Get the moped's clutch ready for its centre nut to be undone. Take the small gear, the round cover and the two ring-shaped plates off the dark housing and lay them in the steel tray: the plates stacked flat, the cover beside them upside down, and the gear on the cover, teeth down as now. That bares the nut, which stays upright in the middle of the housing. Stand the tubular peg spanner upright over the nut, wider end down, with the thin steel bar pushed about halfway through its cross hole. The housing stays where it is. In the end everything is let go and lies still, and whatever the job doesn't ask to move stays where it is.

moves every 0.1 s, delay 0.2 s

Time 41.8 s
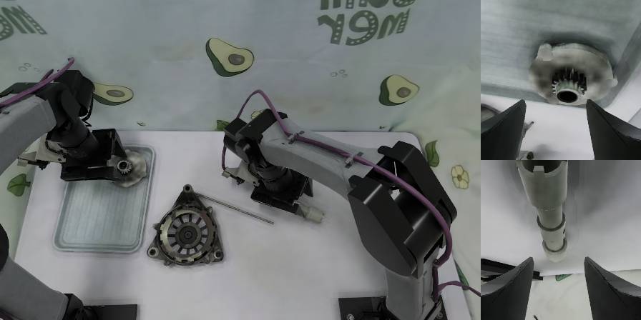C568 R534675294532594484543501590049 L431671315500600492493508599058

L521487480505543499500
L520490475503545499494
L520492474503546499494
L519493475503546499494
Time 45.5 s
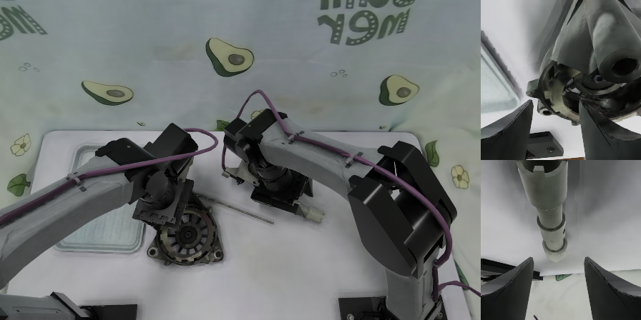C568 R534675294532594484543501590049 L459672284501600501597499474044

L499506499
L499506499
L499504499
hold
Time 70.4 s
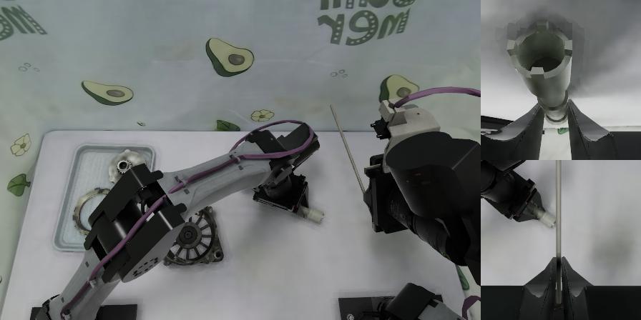C568 R548622285488578562598498520005 L534682293529594483544502590022

L503471502
L500464502505503495490
L496457502509507492490
L491451504518513486490
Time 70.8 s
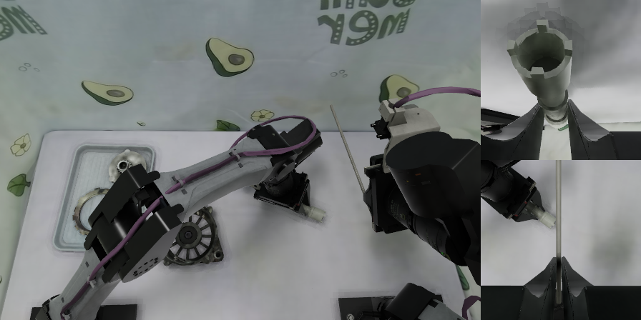C568 R548622285488578562598498520005 L533679293528594482544504590022

L484449502524519482490
L476455500529523483490
L470464499531525485490
L466471501533524488490
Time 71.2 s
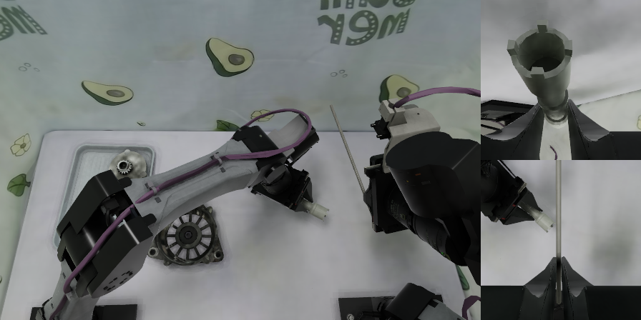C568 R548622285488578562598498520005 L533667293542591496555478580022

L465472502535524489490
L466471502538523490490
L466470502539522491490
L466471502540520493490
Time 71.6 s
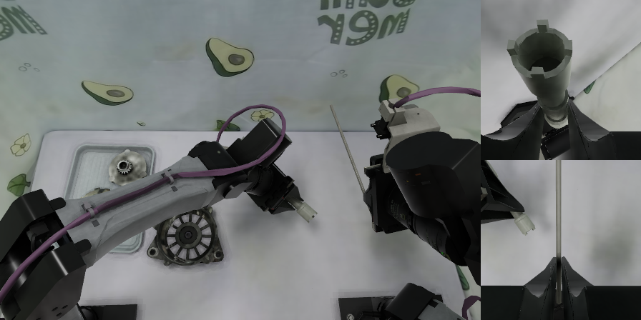C568 R548622285488578562598498520005 L525659293557581513565445553022

L466473503541518495490
L466474503543516496490
L465475503544514497490
L465475504545512499490
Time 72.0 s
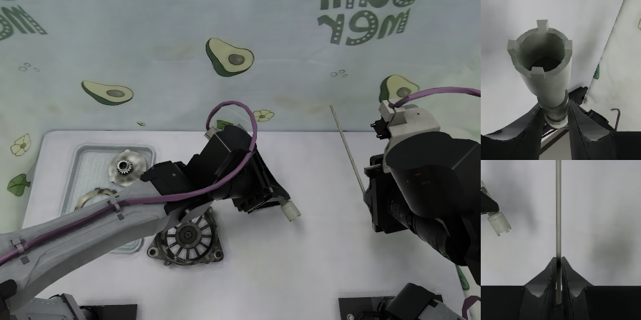C568 R548622285488578562598498520005 L518650294570564530564424514022

L465476505545509500490
L465476505546507501490
L464477505546504502490
R492498493499496500497 L464477505546501503490
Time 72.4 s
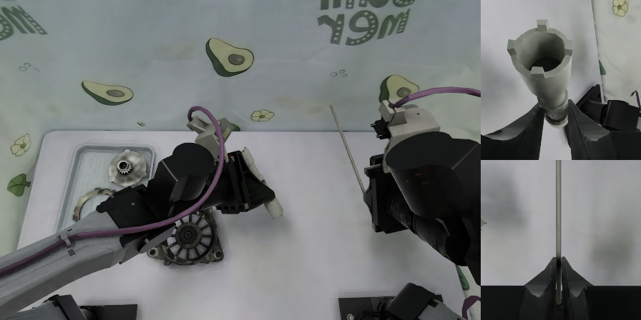C568 R548622285488578562598498520005 L511643293578545543558422476022

R484497485499492500497 L464478506546499504490
R471493473499486501497 L464479506546496505490
R462491466500483501497 L463479507546494505490
R455489459501481501497 L463480506544491506490
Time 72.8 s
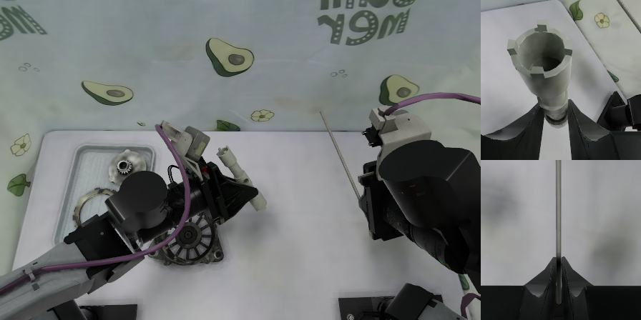C568 R544621281483578560596498529005 L503634294582519554553439441022

R451489456501480500497 L463480506543488506490
R455489460501483501497 L466483506538487506490
R459490465502485501497 L468486506534486506490
R470492475502490501497 L472490505528486505490
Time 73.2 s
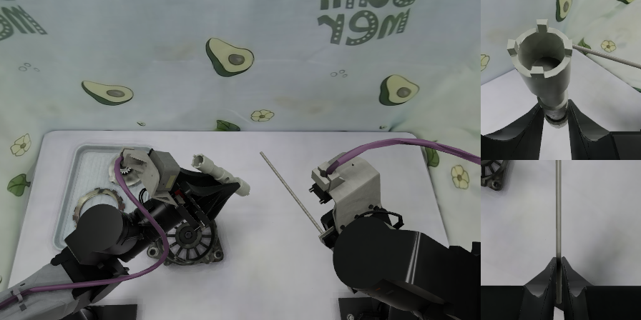C568 R528618265465579551582499558005 L495626294579492561556470423022

R477494481502493500497 L474492505524487505490
R487496492 L480498504515489505490
R494497499 L485505504508492505490
R499498503502503500497 L488505503504494503490
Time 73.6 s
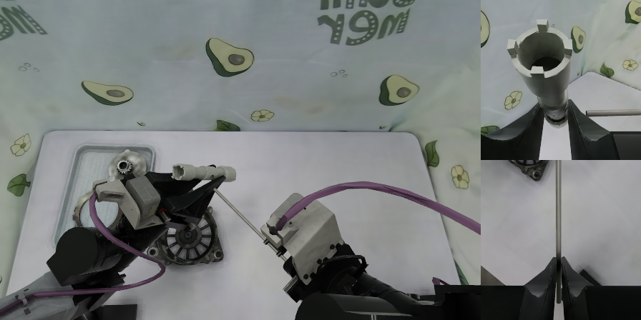C568 R517616255456578544570500571005 L489620295573474563564495423022

R500499503502503500497 L490504502503495501490
R500499503502503500497 L490504501503496501490
R500499503 L490504501502496501490
R500500503 L492503501501497501490
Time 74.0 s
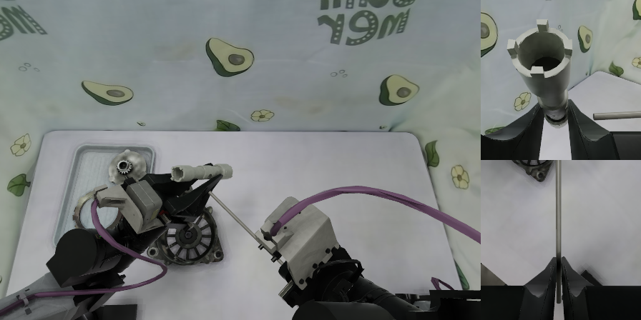C568 R517615255456578544571500570005 L489621296572473564566498425022

L494498501502497499490
L495496501
L497497500
hold
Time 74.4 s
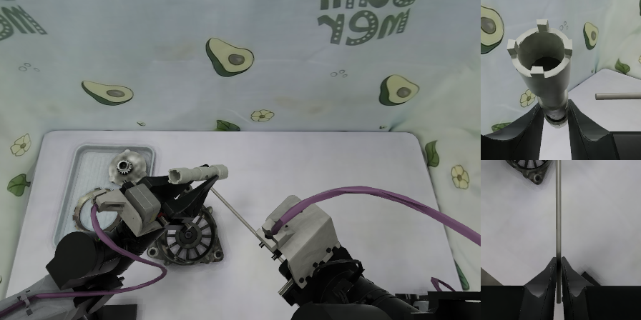C568 R517615256457577546572499569005 L487622296571473565568500427022

hold
hold
hold
hold
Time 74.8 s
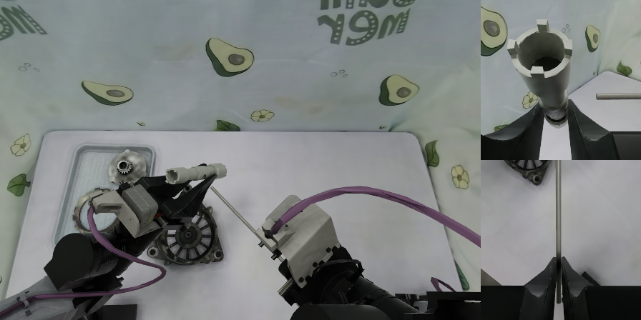C568 R517615256457577547573499569005 L486622296570473566568500427022

L502497496
L504495493
L506495492
L508497491
L509499492
L507499494
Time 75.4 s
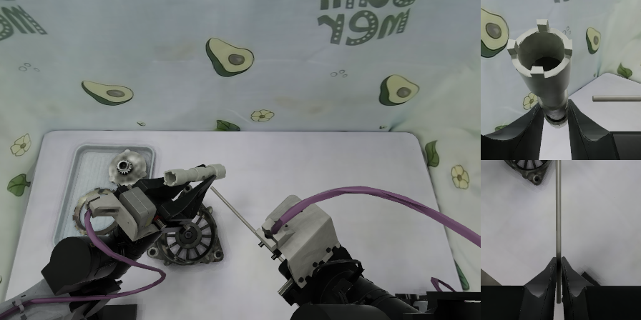C568 R517615256457577547573499569005 L487621294570472566569500427022

L505499496
L504499498
L504499498
L505498497
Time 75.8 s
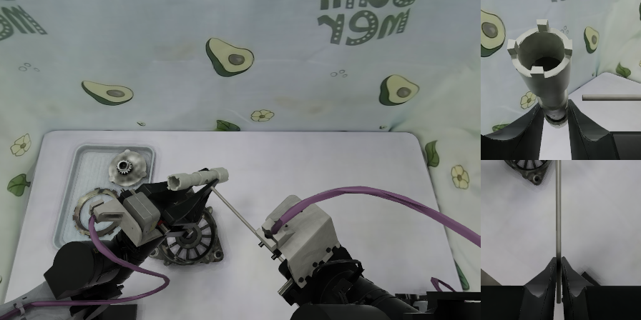C568 R517615256457577547573499569005 L487621294569473567569500428022

L505499497
L504498498
L503498499
L503498499
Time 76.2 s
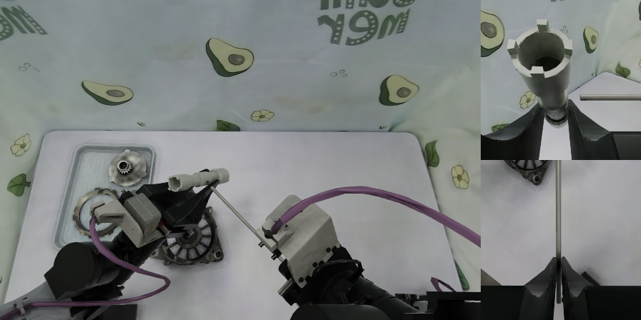C568 R517615256457577547573499569005 L488621293570473566569500428022

L502497500
L501497501
L501497501
L501497501
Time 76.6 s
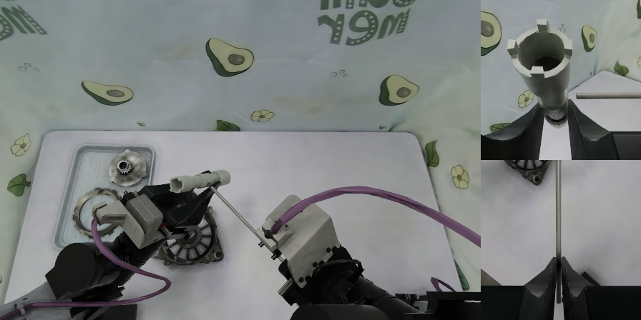C568 R517615256457577547573499569005 L488621293570473566569500427022

L502496500
L503496500
L503496500
L502496500
L501497501
L501497501
L501497501
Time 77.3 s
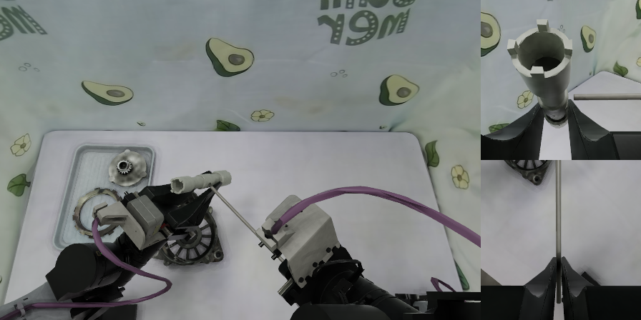C568 R517615256457577547573499569005 L489621292570473566568500427022

L501497501
hold
hold
hold
hold
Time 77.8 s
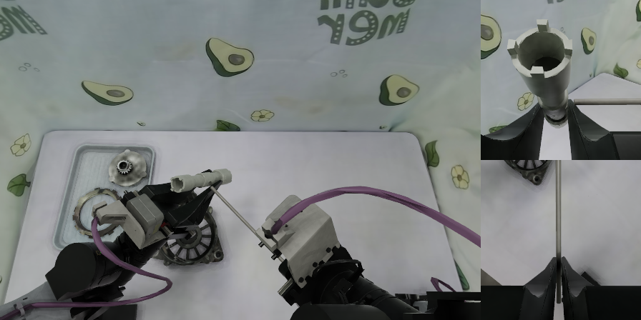C568 R517615256457577547573499569005 L489620293570473566569500427022

L500502500
L500502499
L500502499
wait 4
L498501499
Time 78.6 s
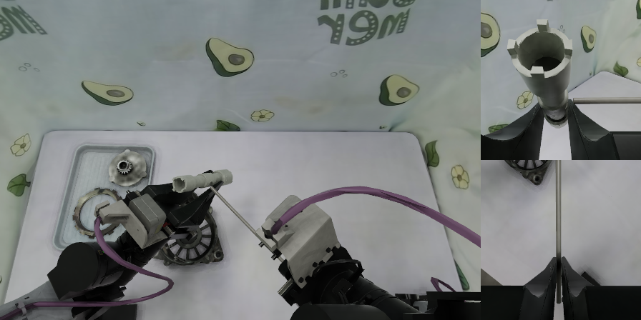C568 R517615256457577546573499569005 L489620293570473566569500427022

L498502499
L498502499
L498502499
L498502499
L498502499
L498502499
L499502499
L499503499
L499503500
L500504499
L501504499
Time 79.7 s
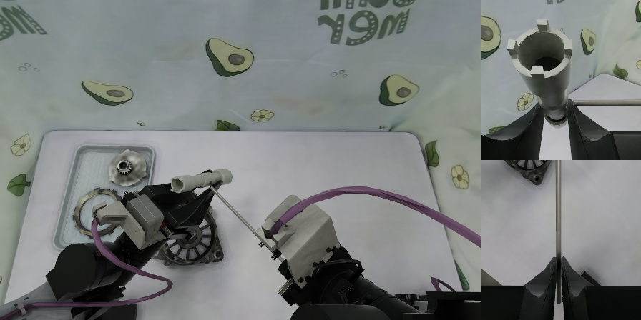C568 R517615256457577546573499569005 L489620292570472566569500427022

L501504500
L501502500
L501503500
L501503500
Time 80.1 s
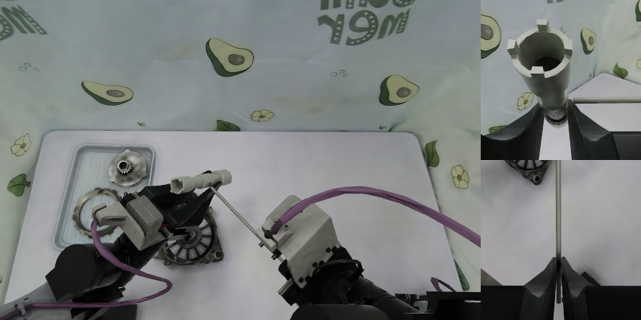C568 R517615256457577546573499569005 L489620292570472566569500427022

L501504500
L501503500
L501503500
L501502500
L501502500
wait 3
